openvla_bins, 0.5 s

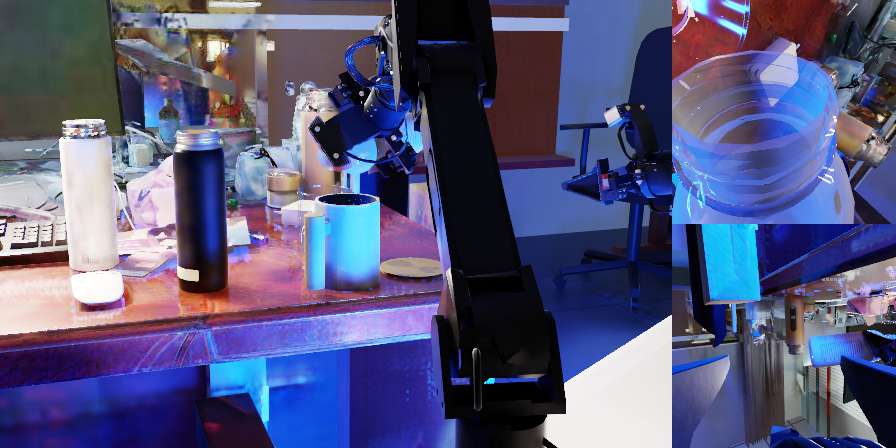R 355 -58 1105, -70 8 71, -70 13 -70, 88. L 35 -112 1147, -30 42 86, -55 -81 20, 72. Camera 296, 0 -97 -23

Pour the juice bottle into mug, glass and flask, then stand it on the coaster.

128 128 128 128 128 128 255 141 136 113 77 152 204 89
